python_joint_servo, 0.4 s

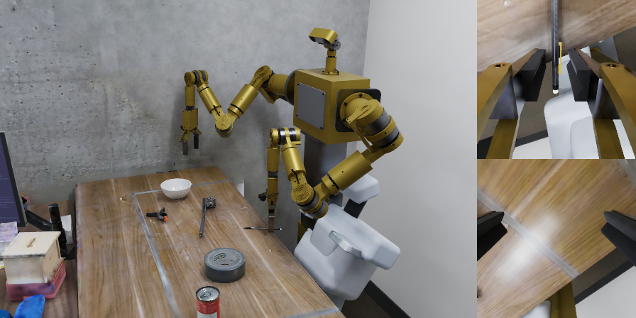R joints -44 90 137 -115 -51 135 -18, 432 -469 137, 2 0 -100, -71 -70 -1, 91. L joints 40 90 -26 -104 -52 119 -76, 270 163 14, 0 0 -100, -40 -92 0, 23. Camera 939 1615 883, -32 -88 -34, -94 34 0
right.servo_j([-0.766, 1.575, 2.397, -2.007, -0.888, 2.359, -0.322])
right.gripper.move(0.091)
left.servo_j([0.695, 1.574, -0.447, -1.807, -0.903, 2.084, -1.329])
left.gripper.move(0.023)

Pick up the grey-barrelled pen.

right.servo_j([-0.764, 1.578, 2.393, -2.006, -0.889, 2.358, -0.320])
left.servo_j([0.693, 1.576, -0.449, -1.809, -0.904, 2.090, -1.330])
left.gripper.move(0.000)
